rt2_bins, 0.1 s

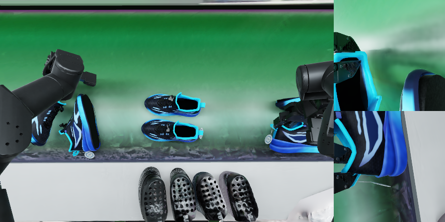R 339 -466 98, -32 -3 -95, 12 99 -7, 16. L 507 481 85, -13 64 -76, -99 -4 13, 16. Camera 306 -7 850, 13 0 -99, 0 -100 0

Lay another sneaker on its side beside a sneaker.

0 128 128 127 128 130 127 255 128 128 126 128 129 128 255
